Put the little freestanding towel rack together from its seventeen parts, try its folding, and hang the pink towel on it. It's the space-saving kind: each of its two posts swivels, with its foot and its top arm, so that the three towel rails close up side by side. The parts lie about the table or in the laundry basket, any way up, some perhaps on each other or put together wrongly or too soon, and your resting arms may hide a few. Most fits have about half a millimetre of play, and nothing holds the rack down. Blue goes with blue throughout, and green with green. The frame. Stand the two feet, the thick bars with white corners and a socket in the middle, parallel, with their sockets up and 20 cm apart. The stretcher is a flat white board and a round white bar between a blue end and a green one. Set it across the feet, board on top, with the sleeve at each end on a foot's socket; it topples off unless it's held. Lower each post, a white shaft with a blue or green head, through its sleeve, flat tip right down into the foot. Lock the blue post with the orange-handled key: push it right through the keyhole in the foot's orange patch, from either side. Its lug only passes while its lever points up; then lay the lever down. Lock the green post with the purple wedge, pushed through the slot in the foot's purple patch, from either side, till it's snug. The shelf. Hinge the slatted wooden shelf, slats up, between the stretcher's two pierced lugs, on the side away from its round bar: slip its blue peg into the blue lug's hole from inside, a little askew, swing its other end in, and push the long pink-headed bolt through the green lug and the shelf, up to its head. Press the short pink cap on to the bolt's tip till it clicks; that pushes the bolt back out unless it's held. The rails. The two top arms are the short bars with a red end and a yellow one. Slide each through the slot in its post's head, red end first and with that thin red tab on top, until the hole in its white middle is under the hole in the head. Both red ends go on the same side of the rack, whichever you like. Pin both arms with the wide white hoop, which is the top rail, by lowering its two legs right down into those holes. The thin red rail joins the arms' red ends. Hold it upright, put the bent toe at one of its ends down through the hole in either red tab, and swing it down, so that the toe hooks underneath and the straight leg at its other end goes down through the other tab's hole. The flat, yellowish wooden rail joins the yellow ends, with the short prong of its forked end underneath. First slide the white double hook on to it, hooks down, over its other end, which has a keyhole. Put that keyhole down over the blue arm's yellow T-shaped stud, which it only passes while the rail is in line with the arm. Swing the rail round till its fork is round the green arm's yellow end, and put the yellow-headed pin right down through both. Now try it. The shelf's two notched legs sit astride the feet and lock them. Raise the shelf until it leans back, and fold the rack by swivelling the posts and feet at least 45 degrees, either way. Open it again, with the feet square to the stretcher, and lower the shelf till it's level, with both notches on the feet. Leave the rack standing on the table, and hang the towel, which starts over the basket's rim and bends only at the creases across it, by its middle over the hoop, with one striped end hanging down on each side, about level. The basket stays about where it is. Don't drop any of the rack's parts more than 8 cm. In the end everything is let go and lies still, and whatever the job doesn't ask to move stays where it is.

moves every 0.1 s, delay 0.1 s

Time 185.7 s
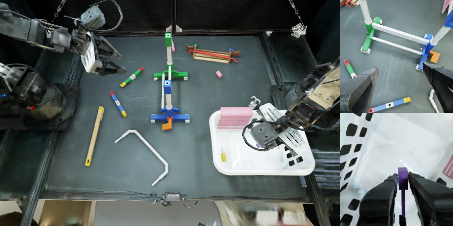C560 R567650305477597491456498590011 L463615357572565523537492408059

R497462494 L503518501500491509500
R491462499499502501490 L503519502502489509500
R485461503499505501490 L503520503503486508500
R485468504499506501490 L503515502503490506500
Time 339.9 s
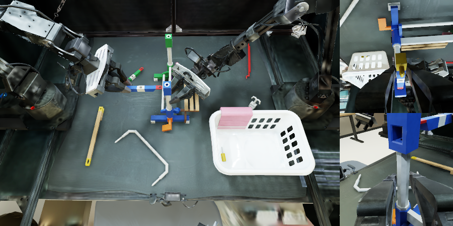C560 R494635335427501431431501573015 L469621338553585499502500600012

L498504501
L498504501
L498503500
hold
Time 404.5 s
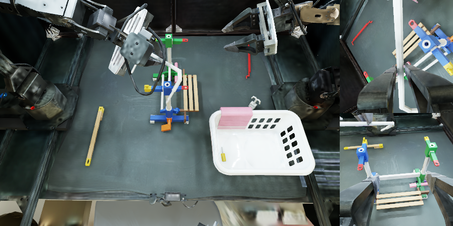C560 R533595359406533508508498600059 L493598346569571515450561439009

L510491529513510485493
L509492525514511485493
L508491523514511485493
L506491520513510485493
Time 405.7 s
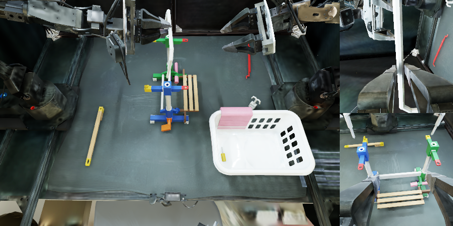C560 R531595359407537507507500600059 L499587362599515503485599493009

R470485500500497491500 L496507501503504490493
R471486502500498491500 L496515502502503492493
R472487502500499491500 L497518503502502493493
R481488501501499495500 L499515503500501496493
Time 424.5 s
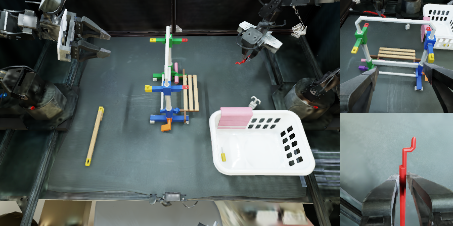C560 R566644386476596485430493571008 L458596356593535512514496401059

R475489492490520509493
R475489492490520508493
R476488493489519508493
R476488492489519507493
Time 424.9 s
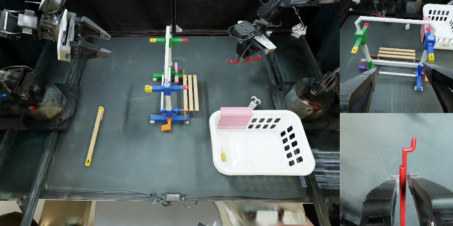C560 R559642383464591481450498587008 L458596356593535512514496401059

R477488493488519507493
R476487493488518507493
R477487494487518507493
R477487494487518507493
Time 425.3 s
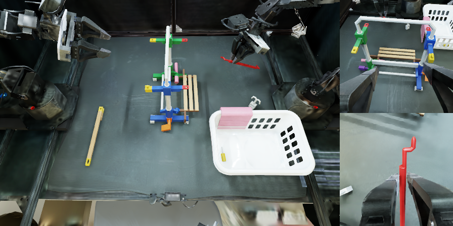C560 R552639380453585477471510595008 L458596356593535512514496401059

R478486495487519506493
R478486495486518506493
R479486495485517506493
R479486495485517506493
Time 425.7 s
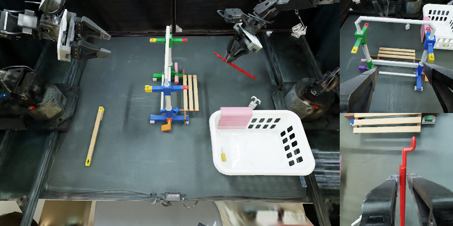C560 R546635377443579475493525596008 L458596356593535512514496401059

R479485496485517506493
R480485496485516505493
R487489498490511504493
R488490499491510503493
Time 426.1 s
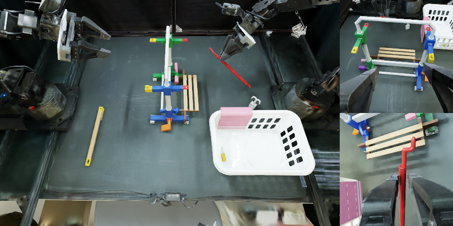C560 R540631376435571474510542590008 L458596356593535512514496401059

R488490498490510503493
R488489497490509504493
R491492499494506503493
R492493500494505502493
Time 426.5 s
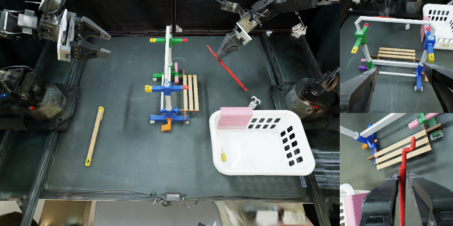C560 R537629375430567474519552583009 L458596356593535512514496401059

R492493499494506502493
R491491499493507503493
R490490499493507503493
R492491499494506503493
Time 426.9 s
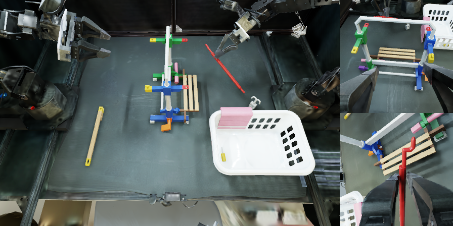C560 R535627375427564474524559577009 L458596356593535512514496401059

R495494500497503502493
R497496499
R498497500
R498497500
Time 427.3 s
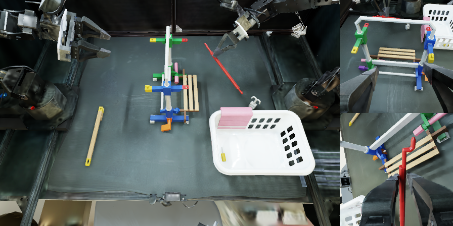C560 R533626374426562474527562574009 L458596356593535512514496401059

R498497500
R498497500
R499497500
R499497500
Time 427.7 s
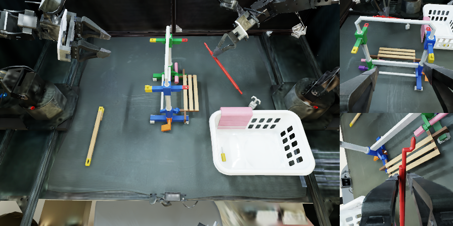C560 R533626374426562474526563573009 L458596356593535512514496401059

R499498500
R499498500
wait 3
R495494501494505502493
R490489501487511503493
R487487501483514503493
R486486501482514503493
R487486500482513504493
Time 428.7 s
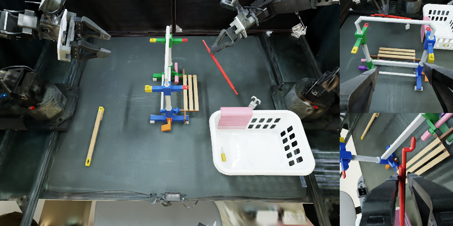C560 R530622374421555475533574559009 L458596356593535512514496401059

R487487501482513504493
R487486503482513504493
R488487502481512503493
R489488503480512503493
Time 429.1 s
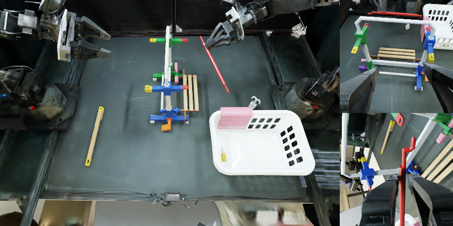C560 R525616375414546477538586534009 L458596356593535512514496401059

R489488503480511503493
R490489504480511503493
R490489505481511503493
R490488506481511503493
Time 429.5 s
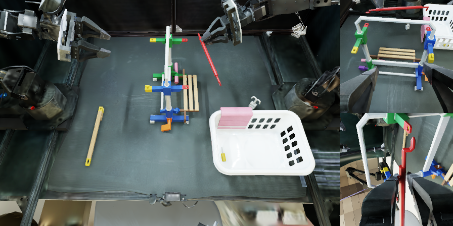C560 R521611376409538480537593505009 L458596356593535512514496401059

R490488505480510503493
R491488506480510503493
R491488507480510504493
R492488507480509504493
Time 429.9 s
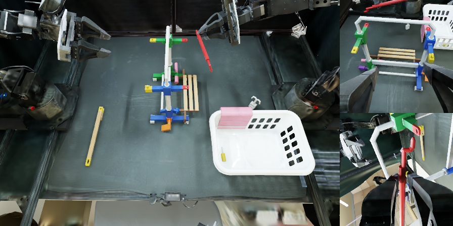C560 R518606377406530484533592477009 L458596356593535512514496401059

R492489507480509504493
R493490507479509504493
R493490508479509504493
R495493507482507503493 L511491505499496504500
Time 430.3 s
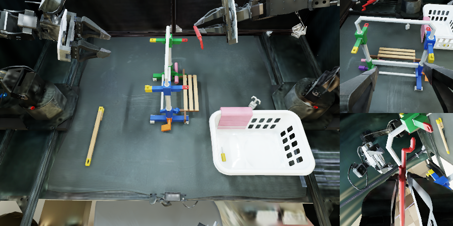C560 R516601380403521490524583450009 L458596356593535512514496401059

R495495507484506502493 L522482510498493507500
R496496505486505502493 L527478511498491509500
R496496506486505503493 L529479512498490509500
R496495505485504503493 L531478513498489508500
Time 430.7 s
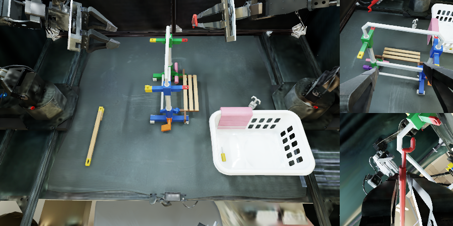C560 R514598382402516494516572432008 L465591360588543519523495403059

R497496505486504503493 L528481512498490507500
R497496505485504503493 L529481512498488507500
R496496505484504503493 L531481513498487507500
R497499505486503502493 L526484511499489506500
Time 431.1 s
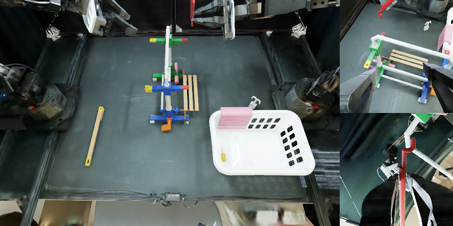C560 R513596384401511497509558419008 L476585364580553529538495407059

R497498505485504503493 L527485512498487505500
R497497506483504504493 L530485514498485505500
R497499504487503503493 L522487510499489503500
R498502503486502503493 L521489510500488503500
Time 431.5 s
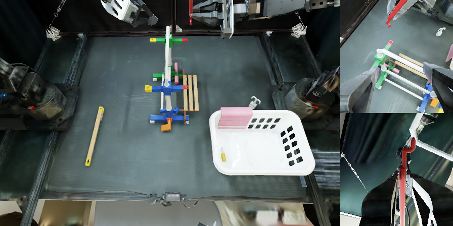C560 R512593386400507501502542409009 L487582369569560540552496415059

R497502502485502503493 L521489509499487502500
R497504501486502503493 L520490509499488502500
R498512499490500502493 L510491506500493501500
R498518498493499501493 L502491503501497499500
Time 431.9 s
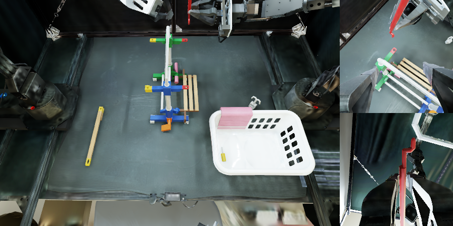C560 R511592388400502503497528404009 L495581372560564548564498423059

R499519498494499501493 L497491501
R499518497496499501493 L497492500
R499516497497498500493 L497491500
R500515496497498500493 L497492500
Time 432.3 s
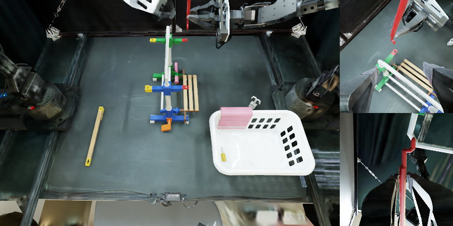C560 R510597388400500503497521402009 L496581372559564549565499424059

R500514497 L497492499
R500514498498499500493 L497494501
R500512497 L497494500
R500509497 L498497501
